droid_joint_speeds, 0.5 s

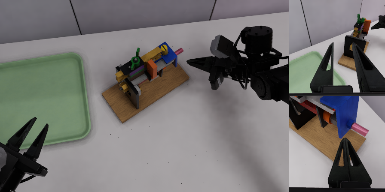R joints 9 120 -76 -8 51 -33, 450 -131 111, 40 86 -32, 91 -42 1, 0. L joints -1 65 -27 -40 -33 0, 283 229 257, 82 -58 0, -58 -82 -1, 26. Camera 71 47 912, 36 -5 -93, -14 -99 0

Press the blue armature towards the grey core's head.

[0.02, 0.12, -0.17, 0.10, 0.02, -0.05, 1.00, 0.00, 0.00, 0.00, 0.00, 0.00, 0.00, 0.72]
